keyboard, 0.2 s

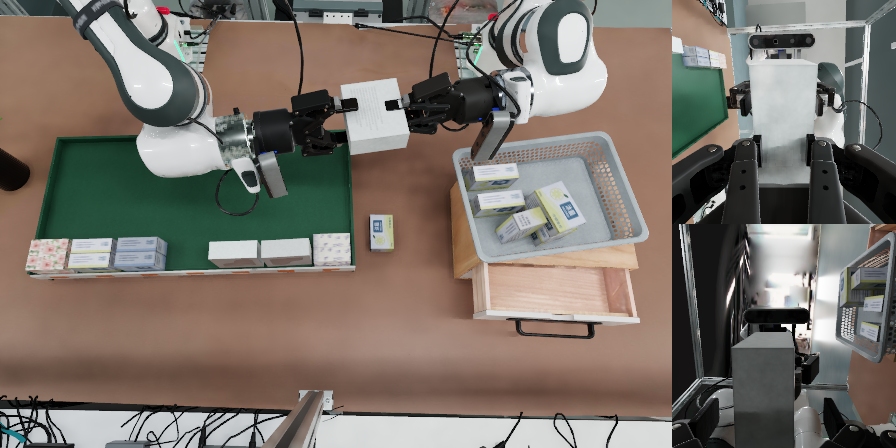R 35 590 382, 99 -2 15, 3 100 -4, 87. L 92 586 394, -99 2 -15, -3 -100 4, 34. Camera 1071, 0 95 32, 100 0 0

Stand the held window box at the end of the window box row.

R> x40 L> x34
